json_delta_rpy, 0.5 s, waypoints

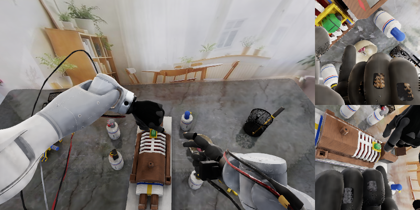R 373 -96 213, 67 74 -1, -15 14 98, 58, tips -35 -113 220, -17 -182 209, -6 -114 116, 1 -118 100, 4 -112 83. L 495 -2 124, -3 0 -100, 1 -100 0, 30, tips -16 148 195, -7 178 188, -14 134 98, -5 130 90, 3 129 80. Camera 98 -12 714, 66 -1 -75, -1 -100 0

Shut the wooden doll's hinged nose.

{"right": {"position": {"x": 0.1, "y": -0.2, "z": -0.2}, "rotation": {"roll": -0.1, "pitch": 0.0, "yaw": -0.1}, "grip": 0.63, "thumb": {"thumb_x": 0.8, "thumb_y": -0.5, "thumb_z": -0.1}, "index": {"index_x": 0.4, "index_y": 0.5, "index_z": -0.1}, "middle": {"middle_x": -0.2, "middle_y": 0.0, "middle_z": -0.2}}, "left": {"position": {"x": 23.4, "y": -4.6, "z": 41.5}, "rotation": {"roll": 2.2, "pitch": 11.5, "yaw": 31.1}, "grip": 0.35, "thumb": {"thumb_x": 0.2, "thumb_y": 0.1, "thumb_z": -0.1}, "index": {"index_x": 0.1, "index_y": -0.2, "index_z": -0.1}, "middle": {"middle_x": 0.2, "middle_y": 0.0, "middle_z": 0.2}, "little": {"little_x": -0.1, "little_y": 0.0, "little_z": -0.1}}}
